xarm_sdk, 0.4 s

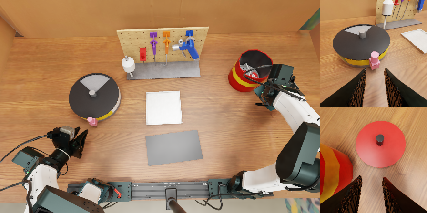R 354 -431 77, 29 -45 -84, -88 -48 -4, 37. L 223 337 100, 83 -33 -46, -35 -94 4, 32. Camera 68 26 801, 34 0 -94, -3 -100 -1
right.set_servo_cartesian([354.1, -431.0, 76.7, -177.0, -32.4, -63.2])
right.set_gripper_position(321)
left.set_servo_cartesian([223.2, 337.2, 99.5, 175.4, -62.6, -16.5])
left.set_gripper_position(284)

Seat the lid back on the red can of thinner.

right.set_servo_cartesian([365.9, -478.9, 69.0, -178.8, -29.1, -69.0])
right.set_gripper_position(330)
left.set_servo_cartesian([223.2, 337.0, 99.4, 175.2, -62.6, -16.4])
left.set_gripper_position(291)
